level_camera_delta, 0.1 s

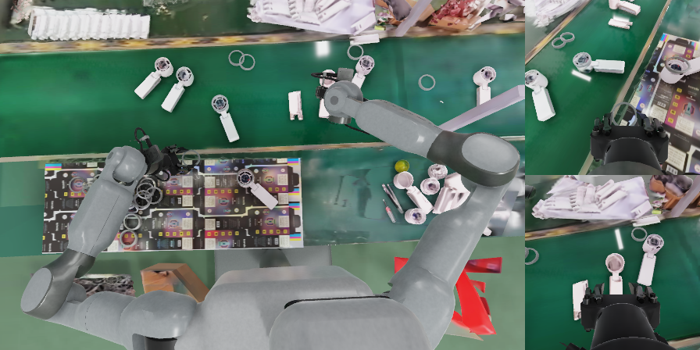R 223 1139 426, 5 91 41, 99 0 -11, 59. L -248 1180 206, 44 87 24, 48 0 -88, 57. Camera 1237, 0 99 13, 100 0 0

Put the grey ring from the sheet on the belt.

R500500500500500500501 L499500515500501500493
